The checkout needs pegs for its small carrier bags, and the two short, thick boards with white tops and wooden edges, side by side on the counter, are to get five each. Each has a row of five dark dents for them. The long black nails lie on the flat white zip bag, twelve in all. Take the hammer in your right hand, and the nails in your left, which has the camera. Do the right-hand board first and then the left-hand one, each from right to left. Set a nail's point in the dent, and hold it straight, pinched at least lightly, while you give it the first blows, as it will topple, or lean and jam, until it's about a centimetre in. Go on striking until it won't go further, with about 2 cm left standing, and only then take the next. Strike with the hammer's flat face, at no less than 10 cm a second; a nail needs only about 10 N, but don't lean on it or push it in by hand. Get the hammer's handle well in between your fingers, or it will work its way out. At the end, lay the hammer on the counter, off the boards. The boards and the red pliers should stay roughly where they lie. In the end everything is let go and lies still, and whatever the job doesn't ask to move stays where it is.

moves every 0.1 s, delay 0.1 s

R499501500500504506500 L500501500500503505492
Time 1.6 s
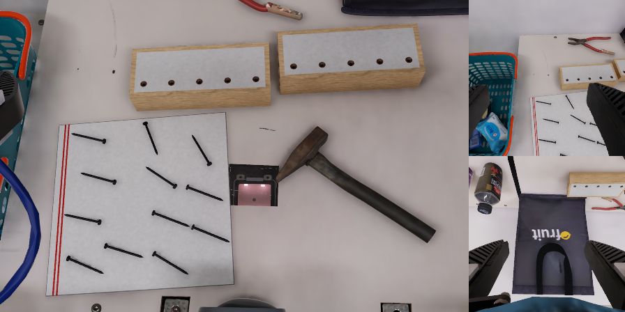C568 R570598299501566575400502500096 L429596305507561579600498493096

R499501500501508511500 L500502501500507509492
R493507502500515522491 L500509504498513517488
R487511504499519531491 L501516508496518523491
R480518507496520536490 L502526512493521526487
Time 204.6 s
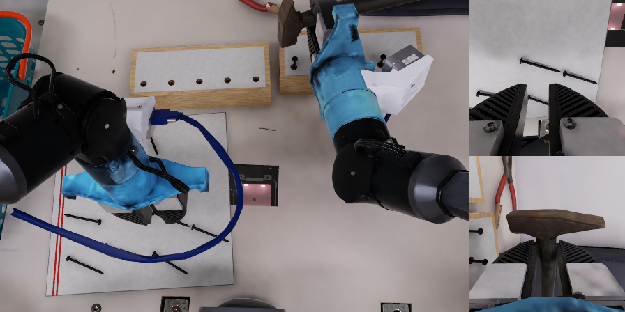C568 R513640354485523596504403523020 L462664293510599491599490505020

L504498506493457493500
L504499507493457493500
L504499507492457494500
L504499507491457494500
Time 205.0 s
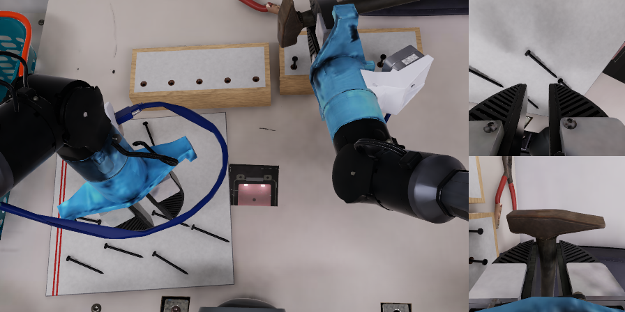C568 R513640354485523596504403523020 L462665293519597488586489549020

L503500507490458495500
L503501507490461495500
L503502507490463496500
L503502506492471497500
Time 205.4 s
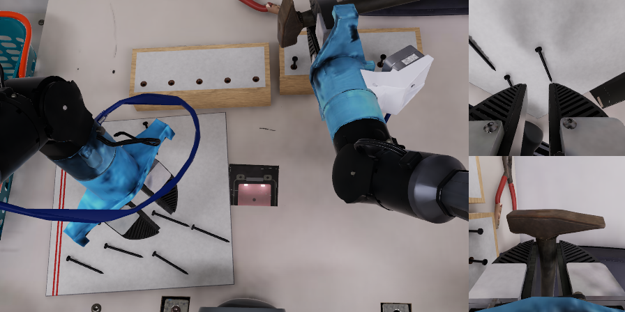C568 R513640354485523596504403523020 L463665293528595486557495582020

L503502506494478497500
L502501506497487498500
L502500507499492498500
L502500506500495499500
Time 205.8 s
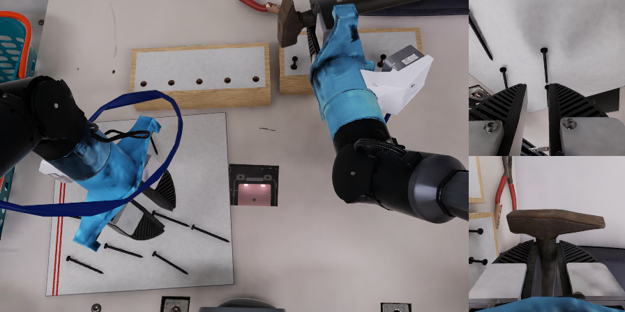C568 R513640354485523596504403523020 L463666293532594486540500591020

L502499506501495499500
L502499506501495499500
L502499506501496499500
L501499505501497499500
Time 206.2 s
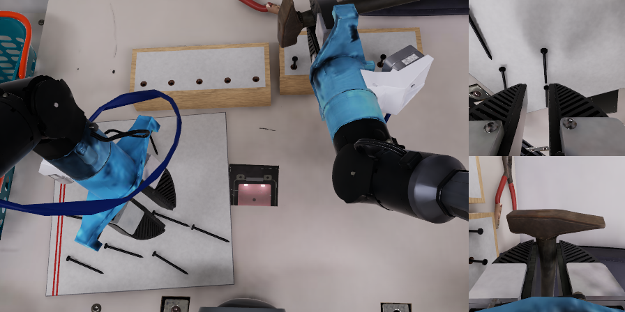C568 R513640354485523596504403523020 L463666294532594486538500592020

L501499504
L500499503
hold
hold
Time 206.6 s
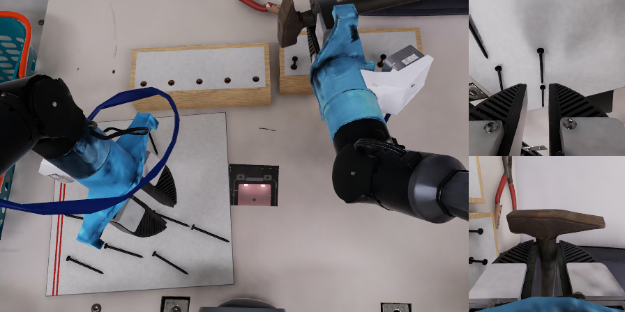C568 R513640354485523596504403523020 L464666295533594488536500593020

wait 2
L500494501503500499500
L501489500506500498500
L501495500503500499500
L500505498498500500500
L500507497497500501500
L500505497
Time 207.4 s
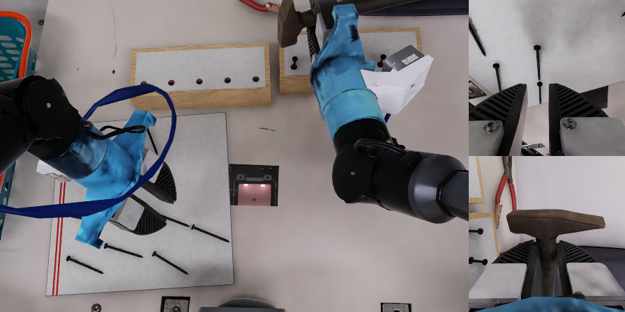C568 R513640354485523596504403523020 L464665295534593490535498594020

L500503498
L500502498
L499502498
L499501498
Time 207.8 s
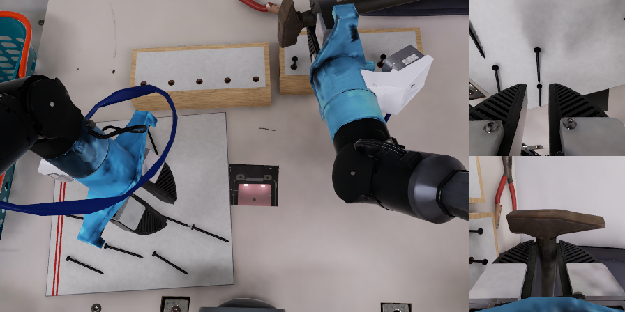C568 R513640354485523596504403523020 L464666295534594489535498594020

L500501498
L500501497
L499501498
L499501498
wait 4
L500495500502501499500
L500489500505501499500
L500495500502501500500
L500503499498501501500
L500505499497501501500
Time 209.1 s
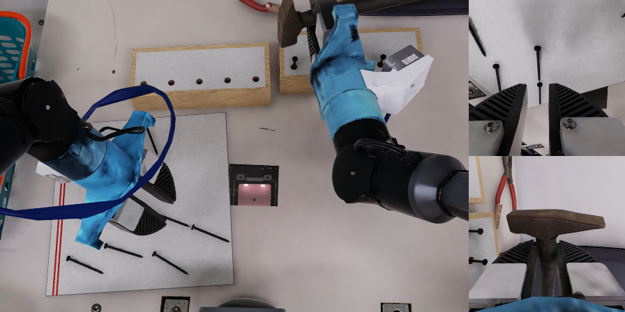C568 R513640354485523596504403523020 L464665295534594490535497594020

L500503499
hold
hold
hold
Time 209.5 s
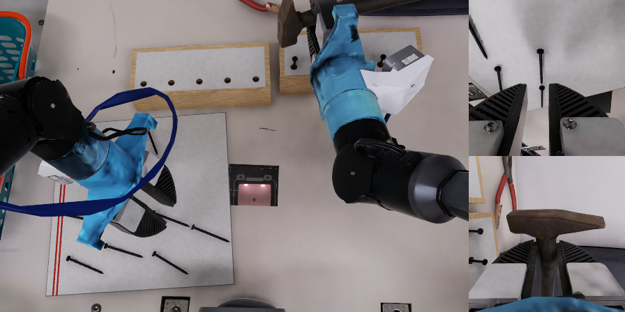C568 R513640354485523596504403523020 L464666295533594488535499594020

hold
L501494501503500499500
L501488501506500498500
L501494501503500499500
L500503500498500500500
L500506499497500501500
L500504499
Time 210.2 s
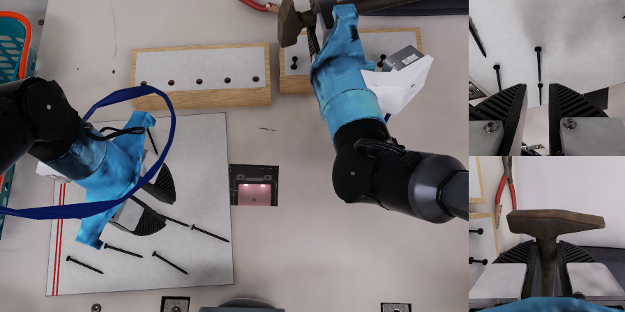C568 R513640354485523596504403523020 L464665295534594490535498594020

hold
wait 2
L501494501503500499500
L501489501505500498500
L501495501502500499500
